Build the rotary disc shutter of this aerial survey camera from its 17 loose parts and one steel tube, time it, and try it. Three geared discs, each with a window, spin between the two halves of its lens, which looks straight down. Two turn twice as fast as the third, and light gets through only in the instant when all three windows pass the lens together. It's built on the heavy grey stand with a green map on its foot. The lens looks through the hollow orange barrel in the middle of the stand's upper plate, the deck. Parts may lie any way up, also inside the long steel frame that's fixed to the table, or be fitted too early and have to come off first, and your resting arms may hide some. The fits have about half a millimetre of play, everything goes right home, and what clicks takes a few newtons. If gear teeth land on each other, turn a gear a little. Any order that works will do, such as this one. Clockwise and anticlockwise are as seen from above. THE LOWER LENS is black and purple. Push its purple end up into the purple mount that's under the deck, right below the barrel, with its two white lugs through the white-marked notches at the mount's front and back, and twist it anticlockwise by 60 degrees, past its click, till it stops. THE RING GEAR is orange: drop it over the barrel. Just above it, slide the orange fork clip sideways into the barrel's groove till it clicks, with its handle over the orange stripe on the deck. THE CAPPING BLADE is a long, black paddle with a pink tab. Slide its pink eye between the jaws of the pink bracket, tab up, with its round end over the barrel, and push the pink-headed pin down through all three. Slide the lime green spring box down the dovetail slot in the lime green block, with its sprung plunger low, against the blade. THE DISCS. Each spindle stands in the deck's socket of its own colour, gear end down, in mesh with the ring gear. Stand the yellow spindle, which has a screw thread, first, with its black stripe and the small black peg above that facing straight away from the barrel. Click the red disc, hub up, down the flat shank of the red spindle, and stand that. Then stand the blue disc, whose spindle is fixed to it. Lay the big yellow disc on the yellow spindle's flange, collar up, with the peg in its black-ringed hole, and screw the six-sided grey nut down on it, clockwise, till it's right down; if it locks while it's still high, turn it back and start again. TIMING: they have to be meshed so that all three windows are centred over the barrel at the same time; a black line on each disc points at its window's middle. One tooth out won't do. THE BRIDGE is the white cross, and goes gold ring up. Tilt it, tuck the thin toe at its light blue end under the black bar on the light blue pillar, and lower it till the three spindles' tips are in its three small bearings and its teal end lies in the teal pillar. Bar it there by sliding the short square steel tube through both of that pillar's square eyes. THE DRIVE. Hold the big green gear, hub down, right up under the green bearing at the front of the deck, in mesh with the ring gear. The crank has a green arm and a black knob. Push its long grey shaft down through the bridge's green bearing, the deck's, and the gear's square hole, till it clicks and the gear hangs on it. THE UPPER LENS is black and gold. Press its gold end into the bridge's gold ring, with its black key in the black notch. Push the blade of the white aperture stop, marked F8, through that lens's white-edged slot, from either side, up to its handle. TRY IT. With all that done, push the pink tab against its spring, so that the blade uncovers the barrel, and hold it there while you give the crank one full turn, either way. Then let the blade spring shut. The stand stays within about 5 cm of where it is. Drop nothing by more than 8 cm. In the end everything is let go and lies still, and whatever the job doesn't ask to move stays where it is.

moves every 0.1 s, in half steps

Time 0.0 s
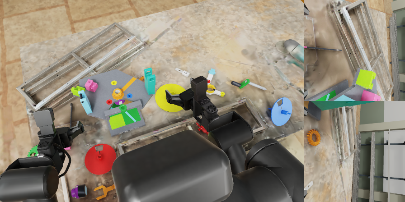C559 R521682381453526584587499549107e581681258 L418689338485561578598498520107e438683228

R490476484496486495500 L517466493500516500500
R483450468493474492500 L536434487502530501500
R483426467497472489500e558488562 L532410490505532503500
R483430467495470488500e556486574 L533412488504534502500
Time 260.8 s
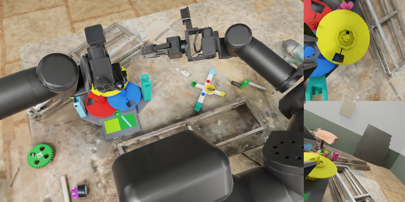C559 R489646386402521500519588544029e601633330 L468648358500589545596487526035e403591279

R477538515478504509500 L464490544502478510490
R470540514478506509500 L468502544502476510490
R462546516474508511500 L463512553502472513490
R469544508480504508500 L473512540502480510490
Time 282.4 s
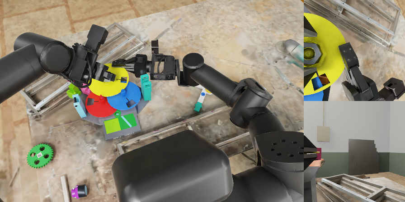C559 R459669392400502506502600501003e572650333 L457664375518587546593499464052e408592284

L503500499500462500500
L503500499501462498500
L504502497501462498500
L503502499500462500500
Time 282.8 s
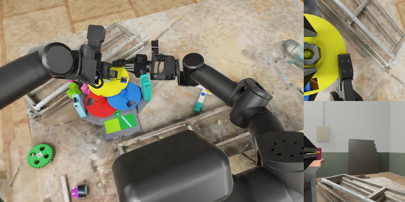C559 R459669392400502506502600501003e572650333 L457663376504586550600499493052e408594285

L504502497498462499500
L506502497498462499500
L506502497500462500500
L506502497500462500500
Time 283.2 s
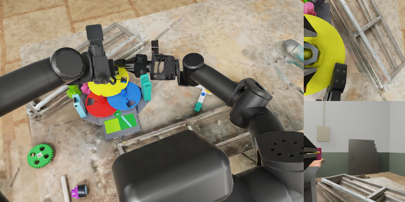C559 R459669392400502506502600501003e572650333 L456663376489586549597500523052e409596287

L505502496499462497500
L506502497499462497500
L505502498500462500500
L506504497500462500500
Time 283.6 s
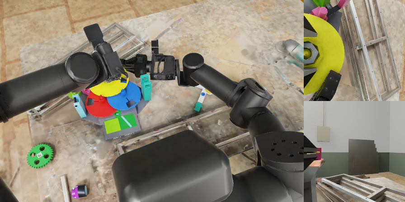C559 R459669392400502506502600501003e572650333 L456663376475586544586499551052e413598290

L506504497498478499460
L506504497498496499460e507494504
L500500500500500500460e503490499
L498498499500500500466
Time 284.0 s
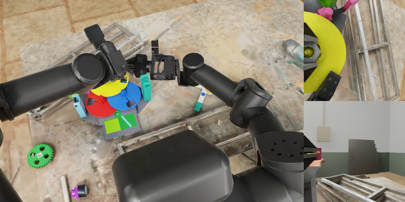C559 R459669392400502506502600501003e572650333 L457663376473587542583499555036e414598291

L500498500500500500466
L500500500500500500466
L500500500500516500490
L500500500500534500490
L498500499500540500490
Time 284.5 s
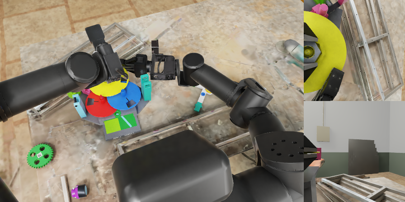C559 R459669392400502506502600501003e572650333 L458663376481587546591499541036e412597289

L498500499500540500490
L498500499500538500490
L498500499500538500490
L498500499500540500490
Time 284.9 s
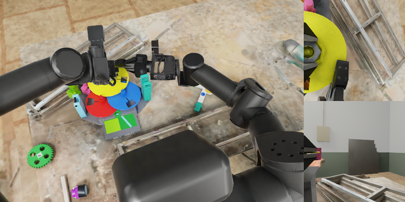C559 R459669392400502506502600501003e572650333 L458664376495586550599498512036e409595286

L498500499500538500490
L498498499499538502490
L498500499499540502490
L498500499500538500490
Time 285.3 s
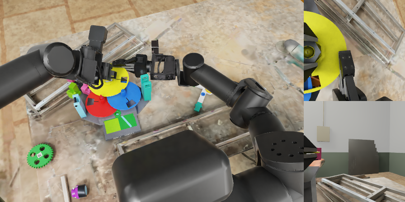C559 R459669392400502506502600501003e572650333 L458664375510586549598499482036e408593285

L498500499500538500490
L498498499500538500490
L496498498498538499490
L498500499497538501490
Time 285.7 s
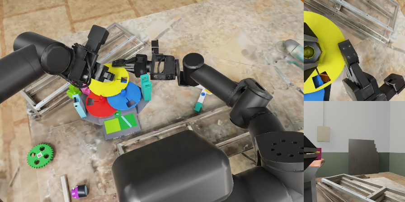C559 R459669392400502506502600501003e572650333 L458664375525586544589498454036e408591284

L498500499499538502490
L498500499500538500490
L498500499500538500490
L498500499499538502490
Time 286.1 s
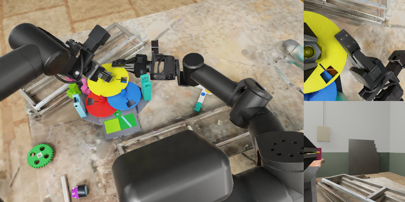C559 R459669392400502506502600501003e572650333 L458664375536586535571499430036e409591285

L498500499500538500490
L498500499500538500490
L498500499500540500490
L498500499500540500490
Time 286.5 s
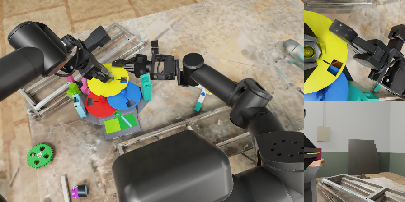C559 R459669392400502506502600501003e572650333 L458664375545587523547499412036e410591286

L498500499500538500490
L498500499500538500490
L498500499500538500490
L498500499498538499490
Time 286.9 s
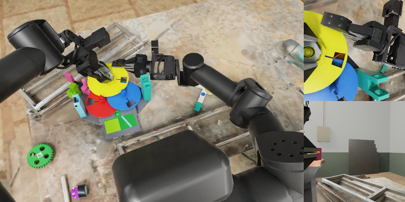C559 R459669392400502506502600501003e572650333 L458664375549587509519500402036e413594289

L498500499498538499490
L497500501500522500490
hold
hold
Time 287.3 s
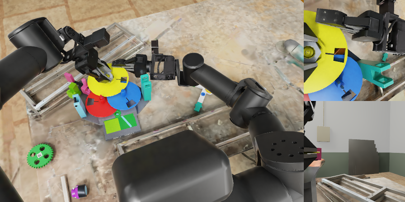C559 R459669392400502506502600501003e572650333 L458664375550586503506499400036e416597292

hold
L498498499499500502518
L500498500500500500518
L500498500500500500514
hold
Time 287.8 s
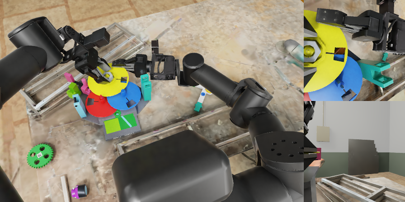C559 R459669392400502506502600501003e572650333 L458664375550587502506499400051e415596291

hold
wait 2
L500500500500482500500
L500500500500466500500
L500498496498462499500
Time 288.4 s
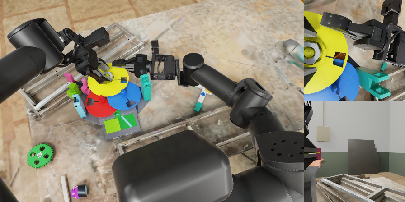C559 R459669392400502506502600501003e572650333 L458664375549586511523499403051e413594289

L502498496498462499500
L504498497500462500500
L504496497500462500500
L504496497500462500500
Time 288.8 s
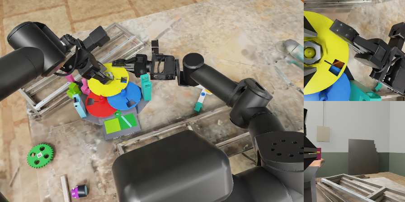C559 R459669392400502506502600501003e572650333 L457664375544586525551499414051e411590286

L504496497500462500500
L504496497500464500500
L504496497500464500500
L504496497500462500500
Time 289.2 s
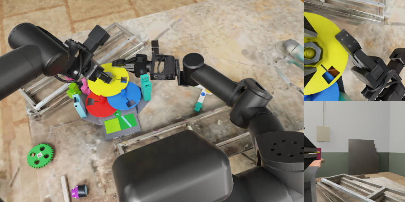C559 R459669392400502506502600501003e572650333 L457664375534586537574499433051e409590284

L504496497498462499500
L504500497498462499500e493518501
L503500499500462500500e491520500
L506500497499462497500
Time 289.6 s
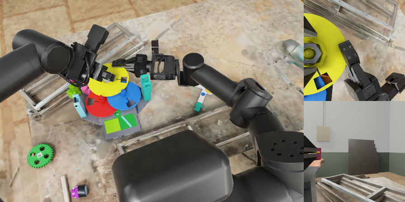C559 R459669392400502506502600501003e572650333 L457664375522587545591499458051e408592284

L505500498501462498500
L503500499500462500500
L505502496498464499500
L505502498501462498500
